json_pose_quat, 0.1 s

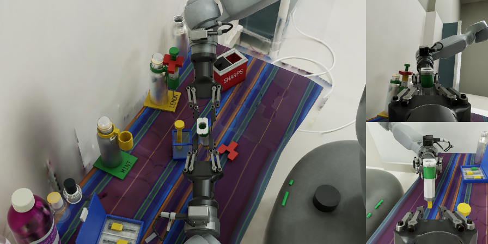R 429 -4 119, -41 75 -52, 90 41 -13, 29. L 413 41 166, 42 -89 17, -90 -41 13, 25. Camera 141 676 1068, 29 -55 -78, -89 -46 0
{"right": {"position": [0.429, -0.004, 0.119], "rotation": [0.441, -0.500, -0.713, -0.217], "gripper": 0.029}, "left": {"position": [0.413, 0.041, 0.166], "rotation": [0.450, 0.565, -0.307, 0.620], "gripper": 0.025}}

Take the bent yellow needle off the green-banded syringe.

{"right": {"position": [0.418, 0.012, 0.108], "rotation": [0.441, -0.501, -0.712, -0.217], "gripper": 0.028}, "left": {"position": [0.414, 0.041, 0.166], "gripper": 0.000}}
